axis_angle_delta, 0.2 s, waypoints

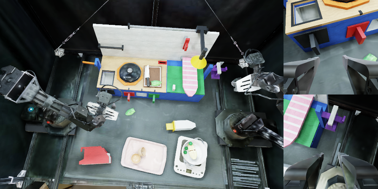R 150 -382 275, 48 18 -86, 32 -95 -1, 25. L 67 207 106, 71 -13 -69, -26 -96 -9, 40. Camera -230 26 990, 38 1 -93, 6 -100 1

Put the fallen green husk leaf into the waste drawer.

right position: 0.0 0.0 0.0; rotation: -0.50 0.54 -0.68 0.1; gripper: 2.6
left position: -1.0 -4.8 -1.6; rotation: 0.18 0.64 -0.74 20.5; gripper: 5.2
